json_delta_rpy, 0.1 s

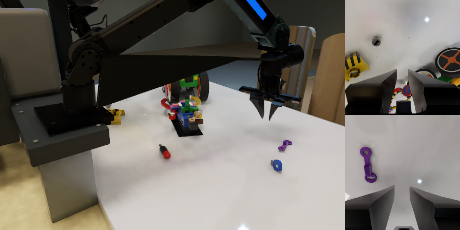R 519 -343 89, 19 7 -98, -26 97 2, 20. L 247 277 224, 42 0 -91, 79 48 37, 18. Camera -146 -737 383, 56 74 -37, 79 -61 0

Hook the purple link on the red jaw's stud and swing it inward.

{"right": {"position": {"x": 3.3, "y": -10.9, "z": -1.1}, "rotation": {"roll": 0.1, "pitch": -0.8, "yaw": -0.5}, "grip": 0.25}, "left": {"grip": 0.20}}
